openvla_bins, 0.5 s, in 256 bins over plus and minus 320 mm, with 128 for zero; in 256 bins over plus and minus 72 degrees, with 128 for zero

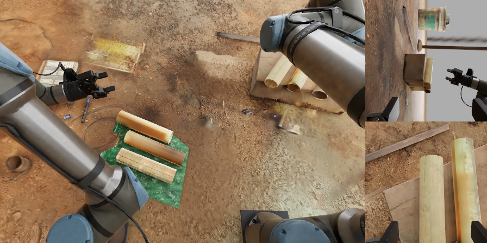R 418 -284 707, 26 8 96, 80 54 -26, 87. L -292 -166 800, 95 -30 12, -1 -42 -91, 87. Camera 825, -2 -42 -91

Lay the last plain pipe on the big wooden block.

128 128 129 128 128 128 254 128 128 128 128 128 128 254
